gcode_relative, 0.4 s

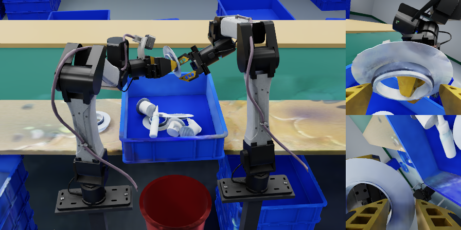R 339 -43 215, -11 89 -45, -50 -44 -74, 30. L 349 -8 243, 29 -96 -7, -87 -29 41, 79. Camera -766 83 857, 80 -8 -59, -9 -100 0

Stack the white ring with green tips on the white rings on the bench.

T1 G91 G1 X0.0 Y0.0 Z0.0 A0.0 B0.0 C0.0 S27.7
T2 G91 G1 X-0.2 Y0.2 Z-0.7 A0.0 B0.1 C0.1 S79.0
